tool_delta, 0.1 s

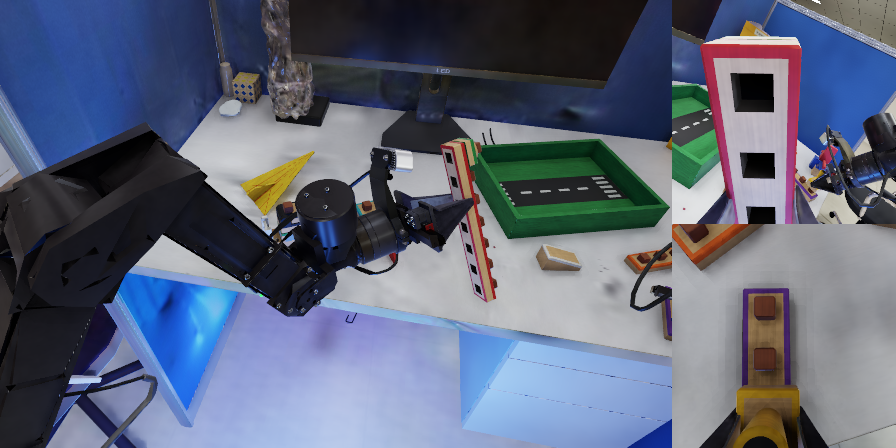R 513 492 316, 24 86 46, 89 -1 -46, 31. L 166 357 400, 92 -16 37, 25 -49 -84, 31. Camera 536, 2 71 71, 100 -3 0

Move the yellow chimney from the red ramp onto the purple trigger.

R500499494499502500469 L500500500500500500469
